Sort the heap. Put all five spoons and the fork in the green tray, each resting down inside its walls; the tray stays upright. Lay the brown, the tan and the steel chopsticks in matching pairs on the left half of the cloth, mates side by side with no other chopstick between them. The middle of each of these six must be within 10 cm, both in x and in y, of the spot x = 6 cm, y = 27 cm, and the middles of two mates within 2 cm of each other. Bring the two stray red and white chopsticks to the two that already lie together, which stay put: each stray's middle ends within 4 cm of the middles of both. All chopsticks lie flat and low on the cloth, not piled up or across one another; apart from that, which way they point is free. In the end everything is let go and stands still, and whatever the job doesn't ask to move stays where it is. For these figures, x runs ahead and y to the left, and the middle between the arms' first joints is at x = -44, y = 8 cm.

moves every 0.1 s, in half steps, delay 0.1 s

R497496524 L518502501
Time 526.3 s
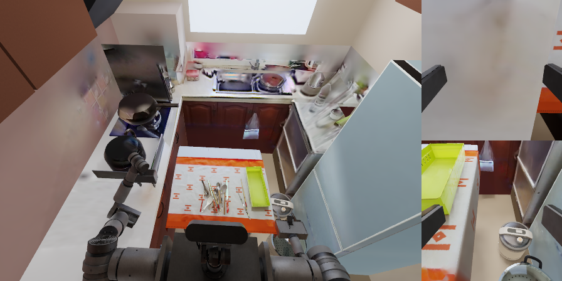C549 R610800361506538592600499493080e610773212 L399781394499600503600501496080e372760345

R497494548 L536508500500500496500
R487484589 L570512504503500490500e512504503
R479480619 L595516507507500488500e518506503
R445468623498500502500 L605516506509502485500
R416464613492500502500 L616518505509500479500
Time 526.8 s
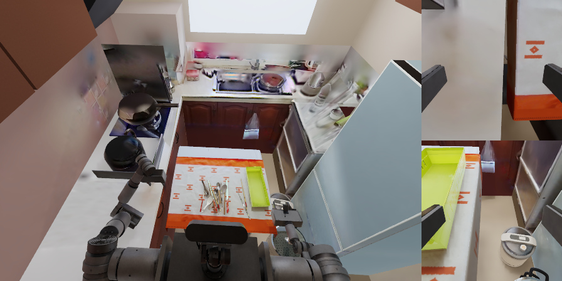C549 R606799379506541591600499494080e602784231 L416782397507599509600494496080e377761346

R389464584482500503500e350528649 L618520505509500479500
R369464559472500504500e342504647 L618520503509500479500
R356464538466502508500 L610518504507500482500
R353462528464500508500 L602518502505500486500
R349462521462498508500e412458637 L574514500504500492500
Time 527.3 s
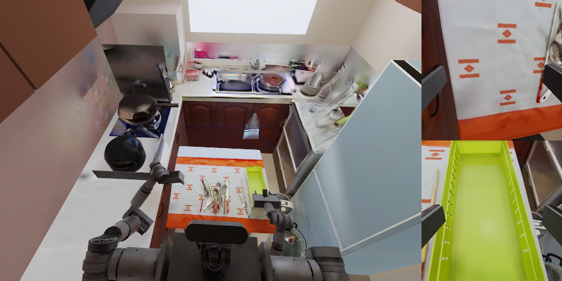C549 R577795393507566575600497493080e569788268 L447786401524595519597476495080e391767343

R349462517462498506500e436452640 L548512495
R359462520464498502500 L522508497
R355464518464498504500 L506504496
R359466514470498504500e502444634 L498504496
R377466519476496499500e515442627 L498504496
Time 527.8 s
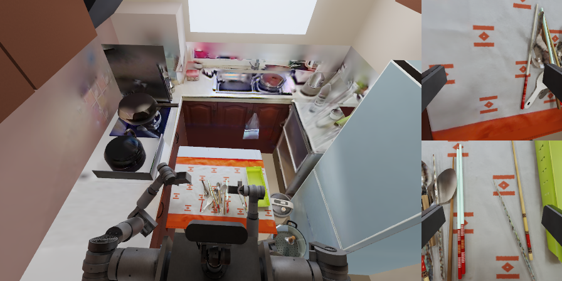C549 R537791393502590544600502492080e551774300 L456787401527594520596474494080e397769343

R417476517486496497500 L498504496
R447478515496498496500 L498504496
R472490506e508482532 L500504498
R494494506e509494516
R504496506
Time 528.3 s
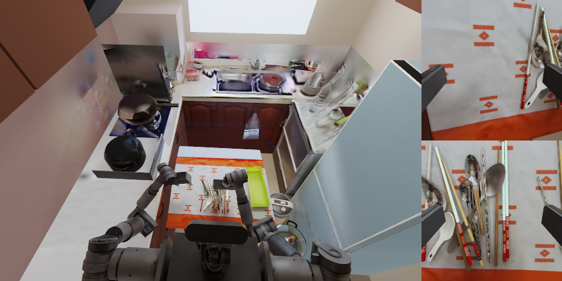C549 R520787394501594534600501494080e553765318 L456787401527594520596474494080e397769343

R502498504
R500498504
R500498504
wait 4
R481502511502494500460 L484494501500500504460
R461506522502488502460 L468490502499500512460
R430512540508472502476e516488527 L446484505497502526476
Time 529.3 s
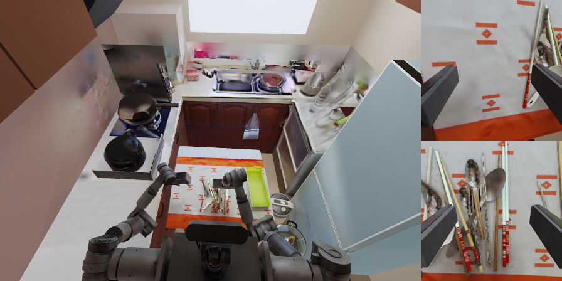C549 R518788397501594535600500496052e554765320 L454787400524595519597476495052e396768343

R405516553514456503492e524488537 L432476506498502538492
R403520564518448501500 L446476507500500528500
R398522566518446501500 L464482506501500516500
R417530549512462501500e508476532 L480492505500500508500
R436536538506476502500e508478530 L496498502
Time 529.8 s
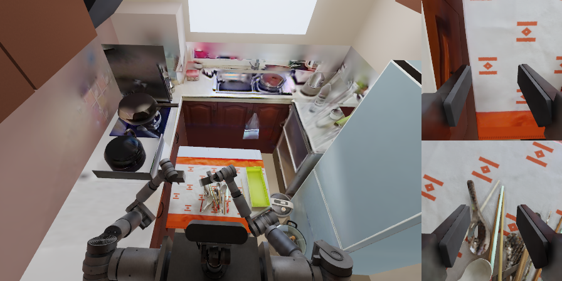C549 R491793411480588544592501539037e556761326 L441783401502598517600498495037e394761350

R473536524504488498500 Le484492505
R496530506 Le482490507
R500518498 L496498502
R502506498e510500505
Re508498508
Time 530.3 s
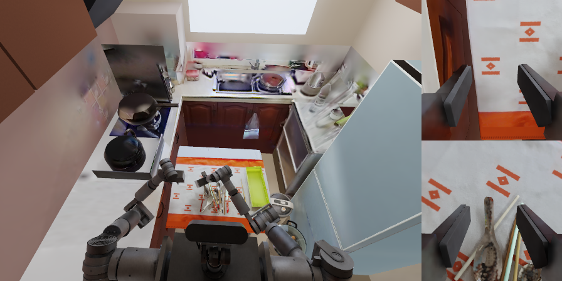C549 R485799415477587544589500547037e556759328 L440783401501598517600500495037e392759351

R502498504
hold
hold
hold
hold
R498516500500500500488
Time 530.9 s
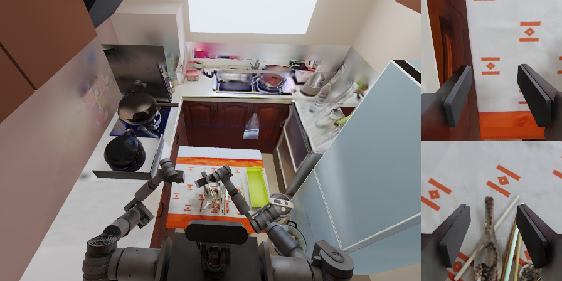C549 R485799415477587544589500547037e557759329 L440783401501598517600500495037e392759351

R494532502500500500488
R496542500
R498544498
R500532498e514506505
R500522498e517502511
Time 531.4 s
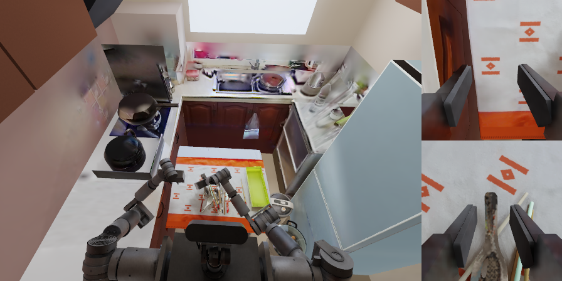C549 R484808415476587544589500547026e558761328 L440783401501598517600500495037e392759351

R504510504502500500474
R504502502500502500474
R502500500500502500491
R498500500500500500491
R500500500500500500491
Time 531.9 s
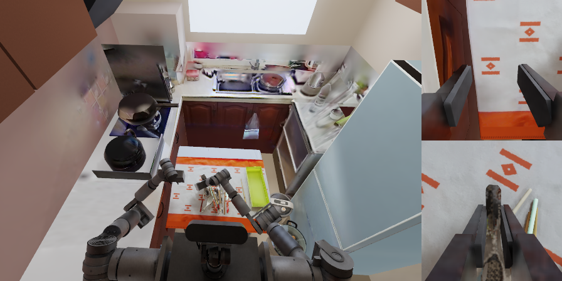C549 R484810416477586545589500546010e560761329 L440783401501598517600500495037e392759351

R500484500
R500470500
R500460502
R500454502
R498472502
R498490502e505492510
